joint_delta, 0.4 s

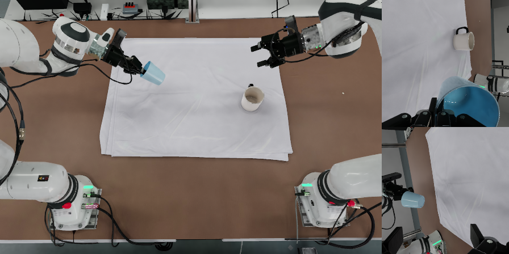R joints 4 -4 6 -135 74 115 -27, 471 -228 300, 0 88 -48, -12 -47 -87, 89. L joints -3 12 -12 -125 -62 112 43, 459 211 221, -24 -81 -53, -19 -49 85, 6. Camera -110 17 1029, 37 1 -93, -1 -100 -1

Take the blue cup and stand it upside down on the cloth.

R532575530481689480357500 L501551460457277473562494
